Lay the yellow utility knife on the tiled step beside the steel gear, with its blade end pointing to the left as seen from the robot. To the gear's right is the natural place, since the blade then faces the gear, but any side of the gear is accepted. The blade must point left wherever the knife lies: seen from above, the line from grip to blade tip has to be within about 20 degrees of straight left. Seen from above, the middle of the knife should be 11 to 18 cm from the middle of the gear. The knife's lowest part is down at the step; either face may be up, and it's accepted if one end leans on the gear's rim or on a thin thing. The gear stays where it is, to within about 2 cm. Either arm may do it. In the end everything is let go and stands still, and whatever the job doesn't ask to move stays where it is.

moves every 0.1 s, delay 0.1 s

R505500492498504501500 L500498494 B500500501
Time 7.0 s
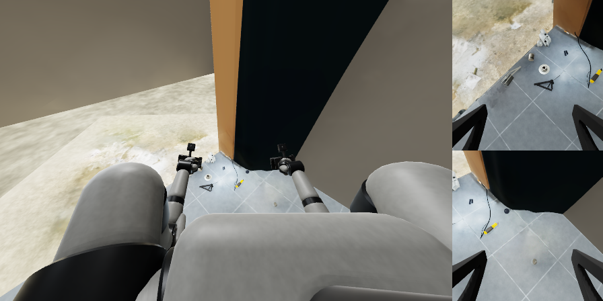C546 R587657383511567574598480503089e577603266 L445656382485566573598520502089e458603265

R512502484495508502500 L501495490
R519503473493513503500 L501495481
R522505467491515504500 L499495475
R522506463490516505493 L499495472
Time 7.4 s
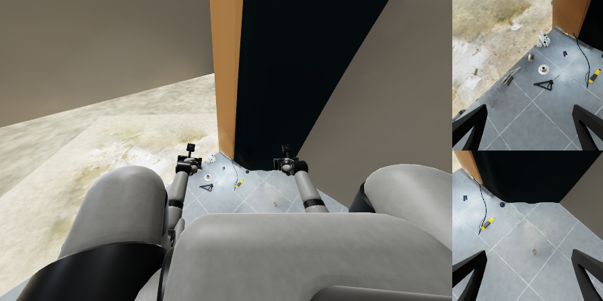C546 R593657377518572568598483492089e575604263 L445653378486566574598519501089e458604261

R522505463491517506493e476509492 L499495472
R521504464492517507492e472508495 L499494472e503507472
R517506465492516508500 L499494472e504506472
R516506465492516508495 L501495472
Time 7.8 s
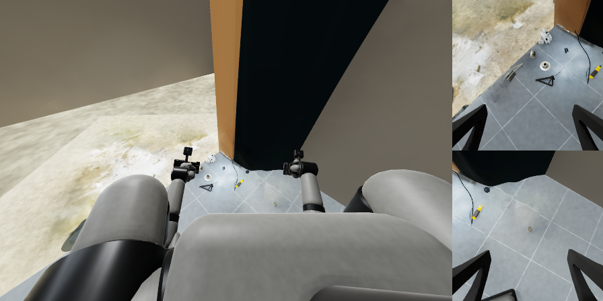C546 R603658362526580553595489471079e568607260 L444650367484565574598520503089e457607250

R519504465492516508500 L504495473
R520504465493516508495 L501495473
R520503465493516508500e481499510 L503495473
R519503466494517509495e482497513 L504495473
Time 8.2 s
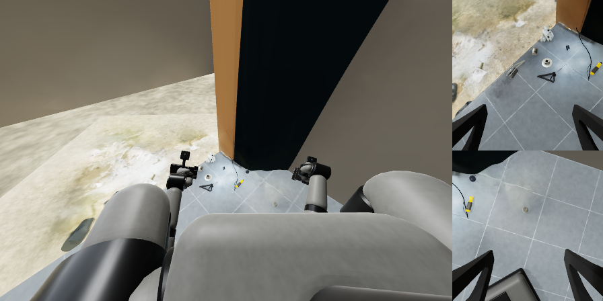C546 R612659348528588538587494451073e563608261 L443647357483565574598521504089e457608240

R516503468495516511500 L504495473
R512500479497512508500 L504496479
R509500485497508506500 L504498484
R501501494499504504500 L505499492
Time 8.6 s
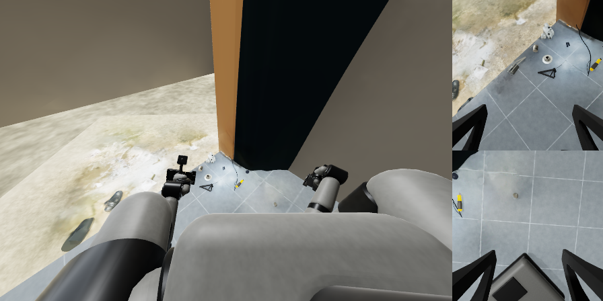C546 R621660335525593527575499434069e559607264 L443645348483565574598521504089e457608231

R498501499e496498505 L504499497
R497502500 L505500500
R497501501 L505500500
R498500501 L505499500
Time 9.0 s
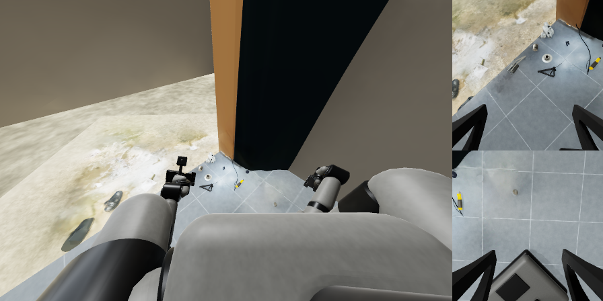C546 R621660334524594526574500432069e558607266 L443645347483566573598521504089e458607230

L505499500
L503499500
hold
hold
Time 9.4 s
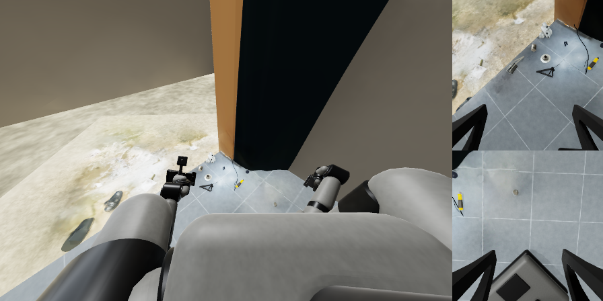C546 R620660334524594526574500432069e557607266 L444645347484566574598520503089e457607230

B504503500
B509505501
B513508501
B515510500
B516511500
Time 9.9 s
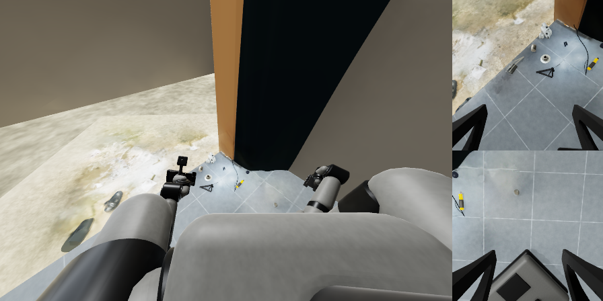C546 R620660334523594526574500432069e557607266 L444645347485566574598520502089e457607230

B516511500
B516511500
B516510500
B516510500
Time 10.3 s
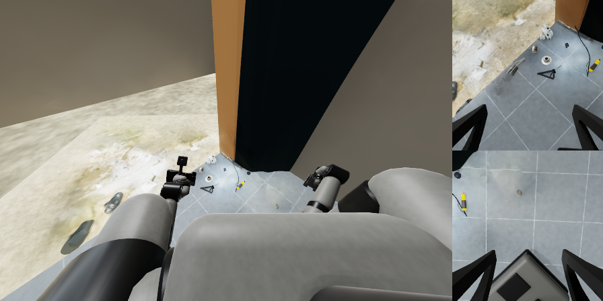C546 R620660334523594526574501432069e557607266 L444644347485566574598520502089e457607230

B516510500
B516511500
B516511500
B516511500
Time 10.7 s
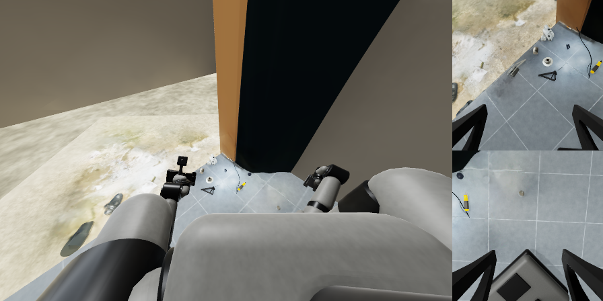C546 R620660334523594526574501432069e557607266 L444644347485566574598520502089e457607230

B516511500
B516510500
B516510500
B516510500
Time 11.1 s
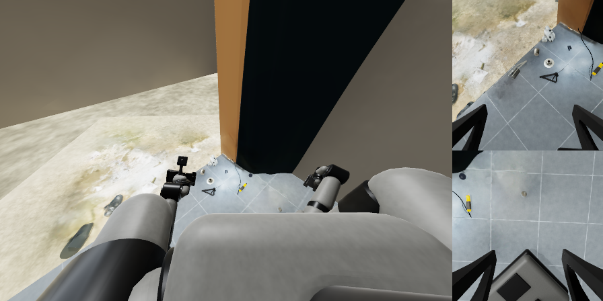C546 R620660334523594526574501432069e557607266 L444644347485566574598520502089e457607230

B516511500
B516511500
B516511500
B516511500
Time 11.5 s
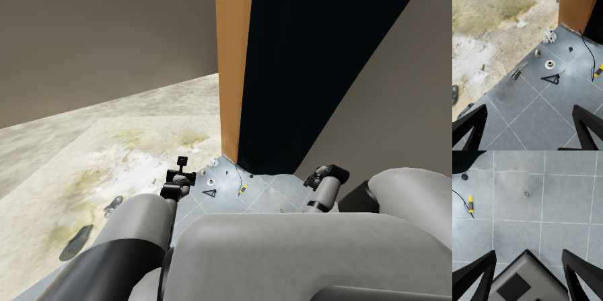C546 R620660334523594526574501432069e557607266 L444644347485566574598520502089e457607230

B516510500
B516510500
B516510500
B516511500
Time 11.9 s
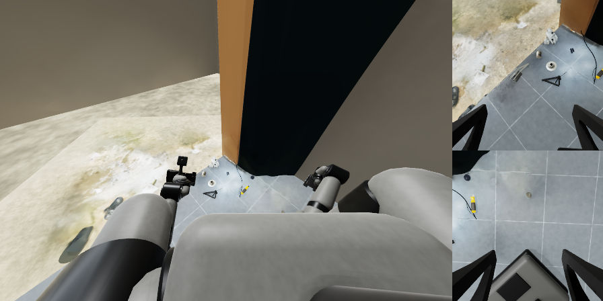C546 R620660334523594526574500432069e557607266 L444644347485566574598520502089e457607230

B515511500
B516511500
B516511500
B516510500
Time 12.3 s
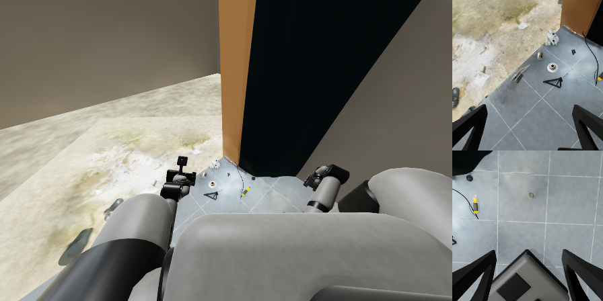C546 R620660334523594526574500432069e557607266 L444644347485566574598520502089e457607230

B516510500
B516510500
B516511500
B516511500
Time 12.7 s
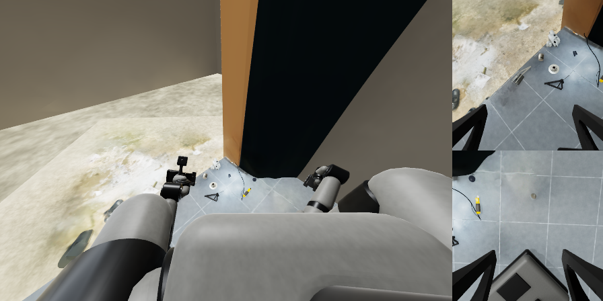C546 R620660334523594526574500432069e557607266 L444644347485566574598520502089e457607230

B516511500
B516511500
B516511500
B516510500
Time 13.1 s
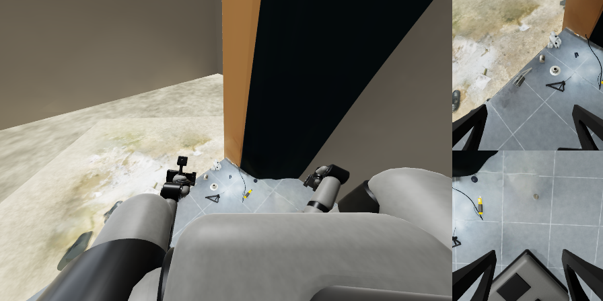C546 R620660334523594526574500432069e557607266 L444644347485566574598520502089e457607230

B516510500
B516510500
B516511500
B516511500
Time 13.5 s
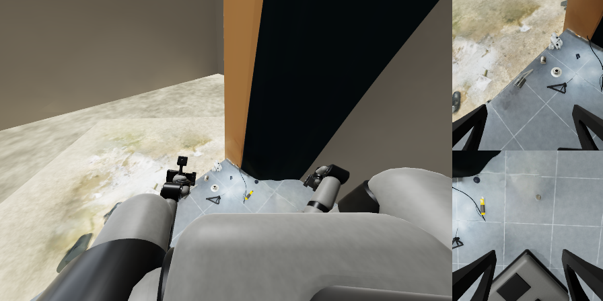C546 R620660334523594526574500432069e557607266 L444644347485566574598520502089e457607230

B516511500
B516511500
B516510500
B515510500
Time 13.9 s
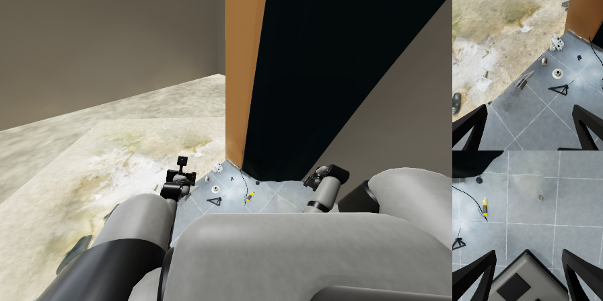C546 R620660334523594526574500432069e557607266 L444644347485566574598520502089e457607230

B515510500
B515511500
B516511500
B516511500
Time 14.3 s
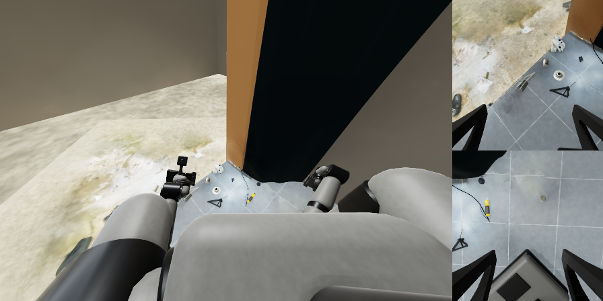C546 R620660334523594526574500432069e557607266 L444644347485566574598520502089e457607230

B516511500
B516510500
B516510500
B516510500
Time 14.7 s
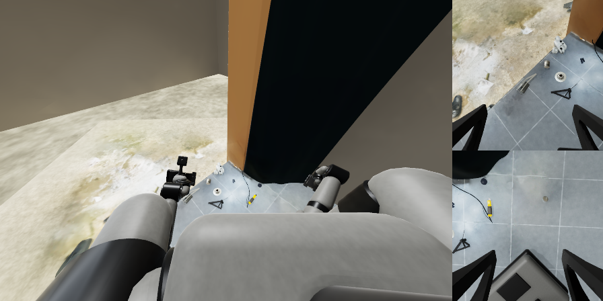C546 R620660334523594526574500432069e557607266 L444644347485566574598520502089e457607230

B516511500
B516511500
B516511500
B516511500
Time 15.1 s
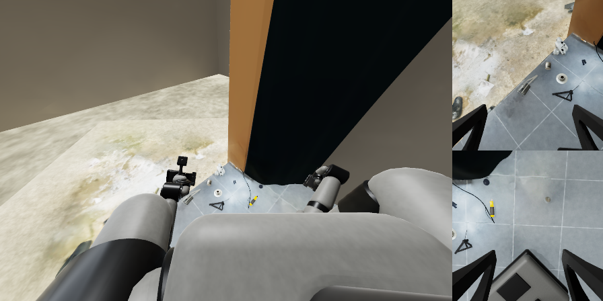C546 R620660334523594526574500432069e557607266 L444644347485566574598520502089e457607230

B516510500
B516510500
B516510500
B516511500
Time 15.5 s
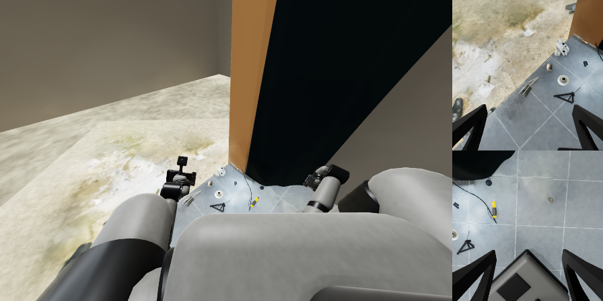C546 R620660334523594526574500432069e557607266 L444644347485566574598520502089e457607230

B516511500
B516511500
B516511500
B516511500
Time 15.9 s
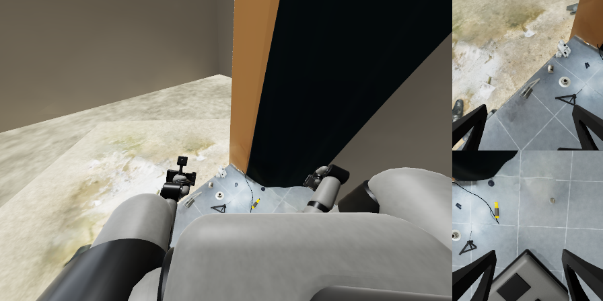C546 R620660334523594526574500432069e557607266 L444644347485566574598520502089e457607230

B516510500
B516510500
B516510500
B516511500
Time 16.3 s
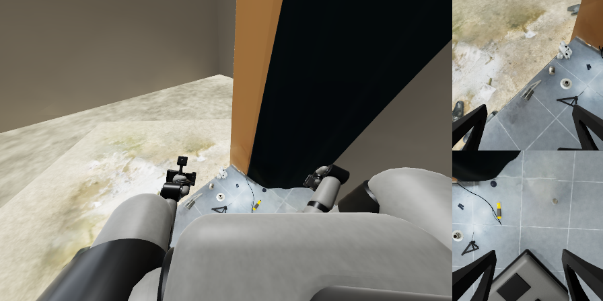C546 R620660334523594526574500432069e557607266 L444644347485566574598520502089e457607230

B516511500
B516511500
B516511500
B516510500
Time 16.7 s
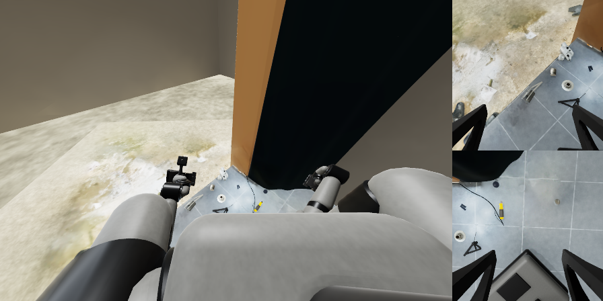C546 R620660334523594526574500432069e557607266 L444644347485566574598520502089e457607230

B516510500
B516510500
B516511500
B516511500
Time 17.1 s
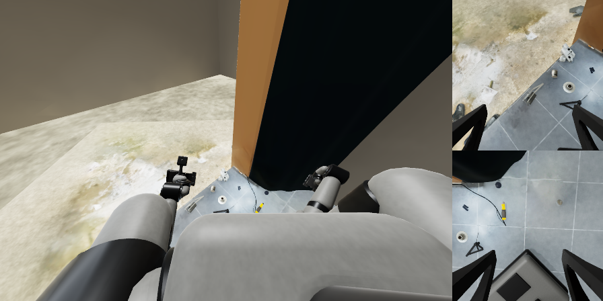C546 R620660334523594526574500432069e557607266 L444644347485566574598520502089e457607230

B516511500
B516511500
B516511500
B516511500
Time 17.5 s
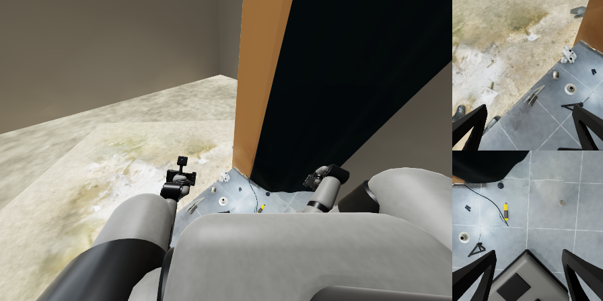C546 R620660334523594526574500432069e557607266 L444644347485566574598520502089e457607230

B516510500
B516510500
B516510500
B516511500
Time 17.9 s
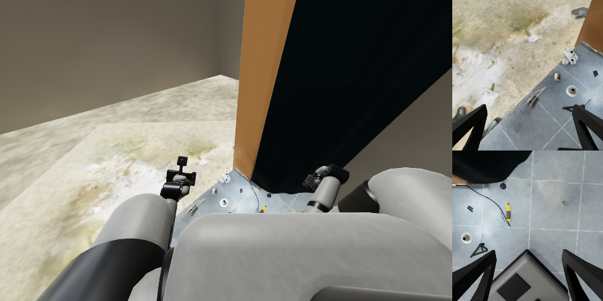C546 R620660334523594526574500432069e557607266 L444644347485566574598520502089e457607230

B516511500
B516511500
B516510500
B516510500
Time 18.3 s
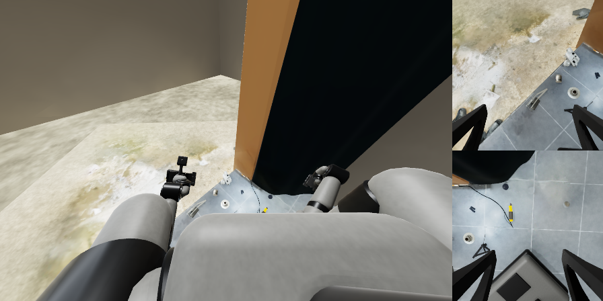C546 R620660334523594526574500432069e557607266 L444644347485566574598520502089e457607230

B516510500
B516511500
B516511500
B516511500
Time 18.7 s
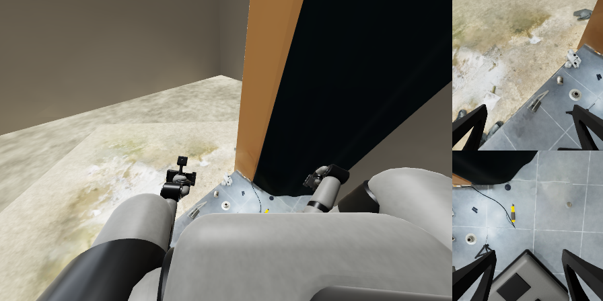C546 R620660334523594526574500432069e557607266 L444644347485566574598520502089e457607230

B516511500
B516511500
B516511500
B516510500
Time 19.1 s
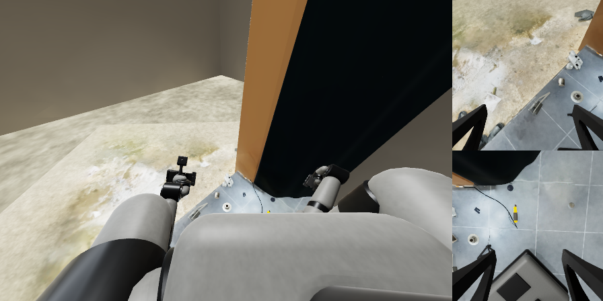C546 R620660334523594526574500432069e557607266 L444644347485566574598520502089e457607230

B516510500
B516510500
B515511500
B515511500
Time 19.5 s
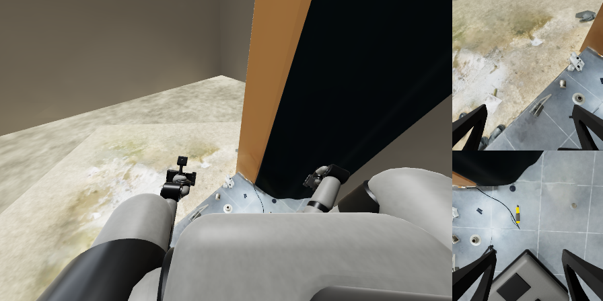C546 R620660334523594526574500432069e557607266 L444644347485566574598520502089e457607230

B516511500
B516510500
B516510500
B516510500
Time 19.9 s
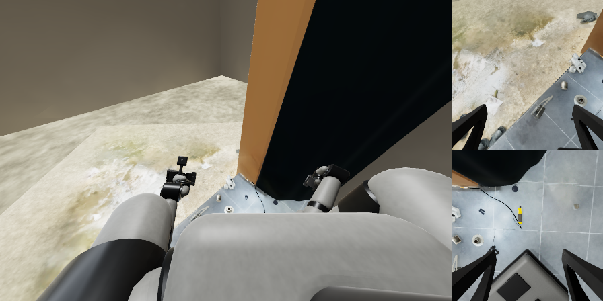C546 R620660334523594526574500432069e557607266 L444644347485566574598520502089e457607230

B516511500
B516511500
B516511500
B516511500
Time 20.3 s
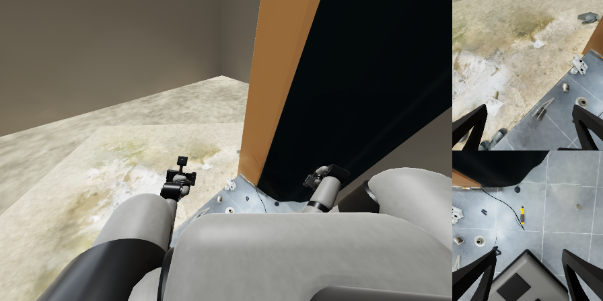C546 R620660334523594526574500432069e557607266 L444644347485566574598520502089e457607230

B516510500
B516510500
B516510500
B516511500
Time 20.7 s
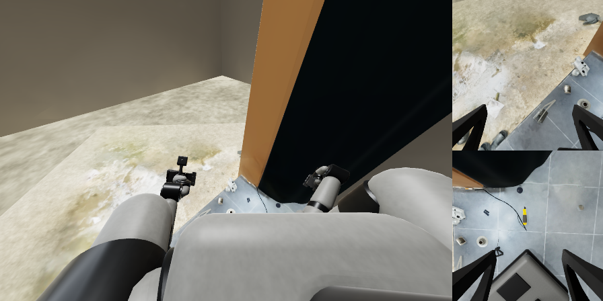C546 R620660334523594526574500432069e557607266 L444644347485566574598520502089e457607230

B516511500
B516511500
B512508500
B507505500
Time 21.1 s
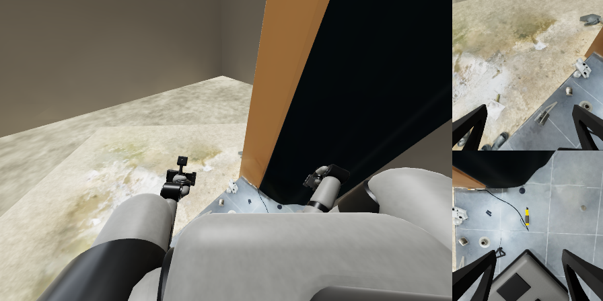C546 R620660334523594526574500432069e558607266 L444644347485566574598520502089e457607229

hold
hold
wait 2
R500507500e501507501 L500507500e500507500
R500514500e501514501 L500514500e500514500
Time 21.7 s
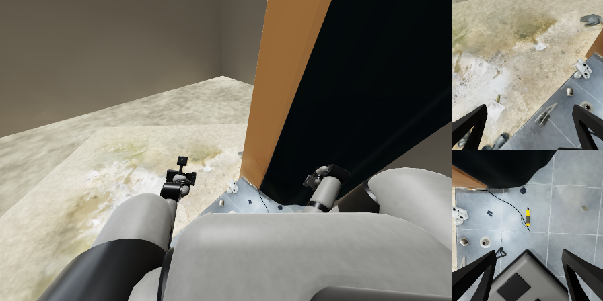C546 R620660334523594526574500432069e557607266 L444644347485566574598520502089e457608230

R500520500e501519500 L500521500e500519500
R500521500e501521501 L500522500e500522500
R501523500e500524501 L500524500e500524500
R501524499e501523501 L499523501e500524500
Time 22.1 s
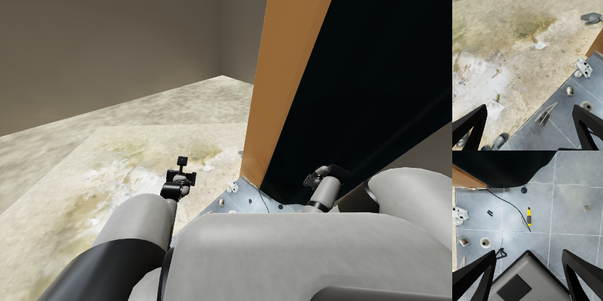C546 R620660335523594526574501433069e557606266 L444645347485566573598520502089e457607230

R501523499e501523500 L500522501e500523500
R501522499e501523500 L500522501e500523500
R500522500e500522500 L500522501e500523500
R500523499e500522501 L500522501e500523500
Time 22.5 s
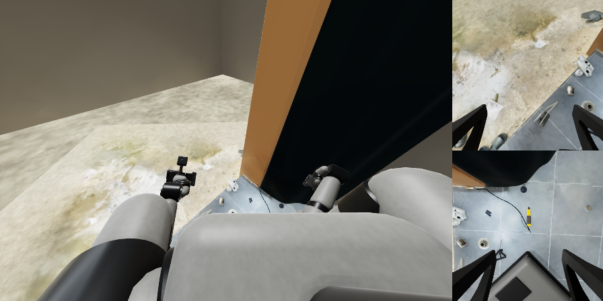C546 R620660335523594526574501433069e557606266 L444645347485566573598520502089e457607230

R501523499e500522500 L499522500e500523500
R501523499e501522500 L500522501e500523500
R500522500e501522500 L500522501e500523500
R500522500e501522500 L500522501e500523500
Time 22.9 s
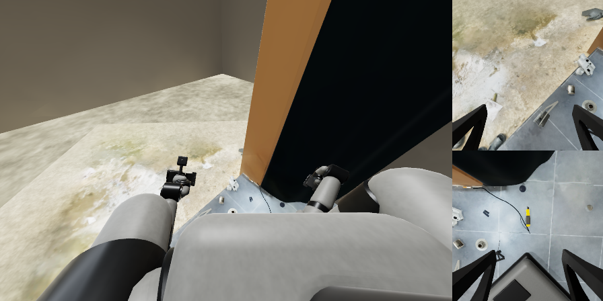C546 R620660335523594526574501432069e557606266 L444645347485566573598520502089e457607230

R500523500e500523500 L500522501e500523500
R501523499e500523500 L500522501e500523500
R501522499e500523500 L499522501e500523500
R501522499e500522500 L499522501e500523500
